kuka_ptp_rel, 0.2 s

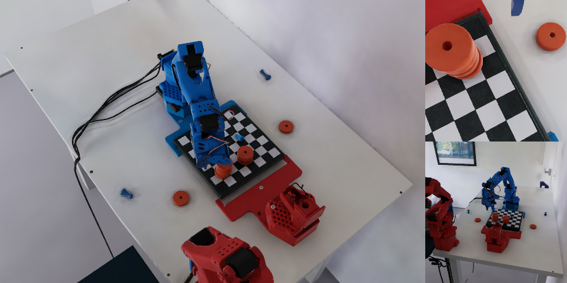R joints 23 26 -9 73 87, 224 -87 97, 2 1 -100, -50 -86 -2, 43. Camera 630 -405 931, -45 35 -82, 60 80 1

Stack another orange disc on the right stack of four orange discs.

PTP_REL {A1 6.15, A2 5.83, A3 -6.46, A4 0.69, A5 4.19}
GRIP(44.4)
